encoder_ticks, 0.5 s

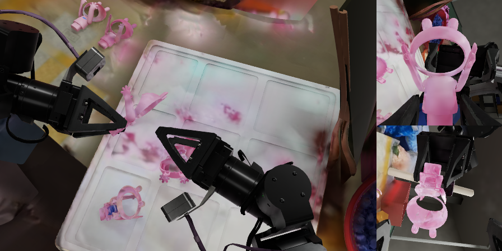R joints 42 112 56 62 -41 -103, 302 92 245, 12 99 8, -30 -5 95, 89. L joints 2 77 47 -17 72 -28, 293 178 238, 23 -95 -23, -22 -28 94, 37. Camera 73 -49 814, 41 20 -89, 44 -90 0
2528,3324,2691,2755,1580,880,89,2065,2929,2579,1860,2869,1730,37

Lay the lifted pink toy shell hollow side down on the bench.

2571,3253,2810,2255,1656,1008,90,2282,3068,2737,1611,2760,2179,21
